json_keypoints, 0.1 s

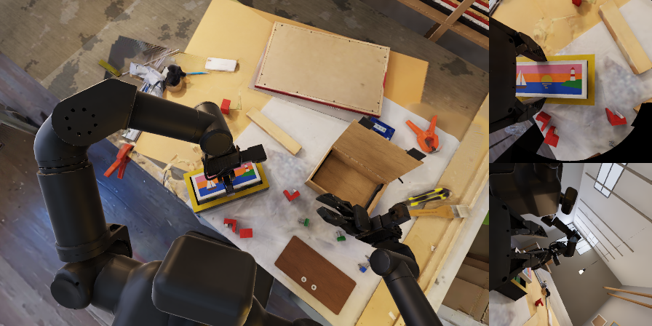R 337 -209 225, -1 92 40, 89 20 -42, 35. L 332 88 77, 0 1 -100, -77 -64 0, 88. Camera 158 -38 957, 27 9 -96, 36 -93 1
{"right": {"points": [338.8, -318.7, 177.0, 312.8, -214.2, 236.8, 361.9, -203.3, 213.5]}, "left": {"points": [332.8, 86.8, 197.4, 290.7, 53.5, 77.2, 373.8, 122.5, 77.6]}}

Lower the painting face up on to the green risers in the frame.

{"right": {"points": [338.8, -318.6, 176.8, 312.6, -214.2, 236.9, 362.1, -203.2, 213.3]}, "left": {"points": [332.4, 86.9, 186.2, 305.8, 67.7, 66.1, 357.0, 110.2, 66.4]}}
